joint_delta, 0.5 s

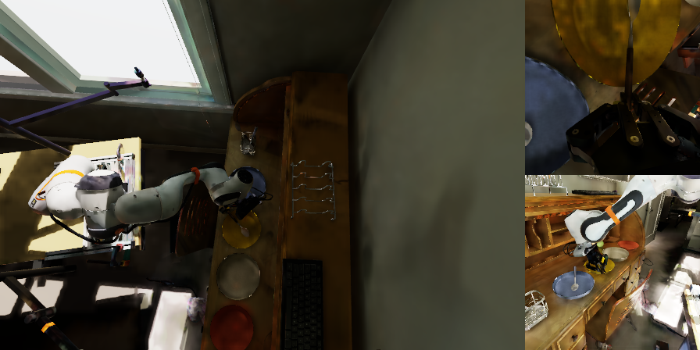R joints -39 51 40 -92 -46 104 -111, 578 -131 58, -35 -22 -91, -71 -57 41, 13. Camera 739 -320 1270, 3 28 -96, 99 -13 0

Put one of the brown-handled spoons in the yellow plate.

R498501500492500505504487
